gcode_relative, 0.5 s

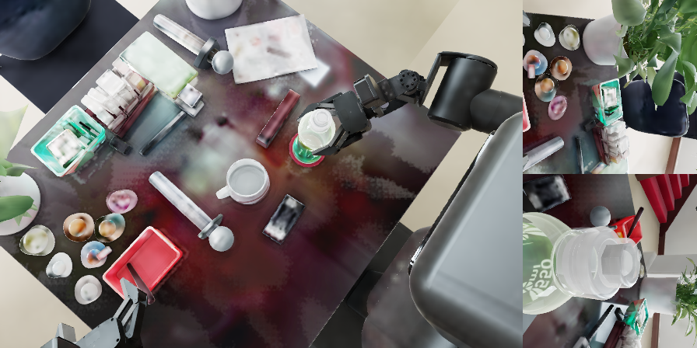R 261 -138 126, 45 78 -43, 86 -50 0, 68. L 361 325 247, 79 -23 -57, -26 -96 3, 107. Camera 202 97 870, 12 -15 -98, -79 -62 0

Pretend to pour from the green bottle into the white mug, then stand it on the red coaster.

T1 G91 G1 X0.0 Y0.0 Z0.0 A0.0 B0.0 C0.0 S106.6
